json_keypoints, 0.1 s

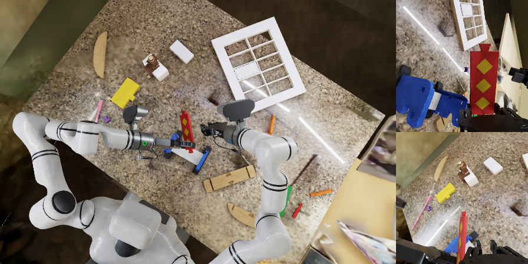R 414 -26 266, 1 54 -84, 68 -62 -39, 22. L 328 3 222, 34 -71 -61, 31 -53 79, 47. Camera 292 -54 1163, 10 5 -99, 48 -88 1
{"right": {"points": [413.1, -91.8, 366.7, 400.1, -13.5, 274.2, 428.5, -39.2, 257.8]}, "left": {"points": [287.8, 88.6, 295.7, 338.6, -15.0, 248.8, 317.7, 20.7, 195.6]}}

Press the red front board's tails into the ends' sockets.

{"right": {"points": [416.9, -100.0, 374.3, 407.9, -17.8, 284.9, 434.5, -44.2, 267.5]}, "left": {"points": [295.6, 71.4, 295.5, 340.0, -24.0, 236.6, 334.5, -12.3, 218.0]}}
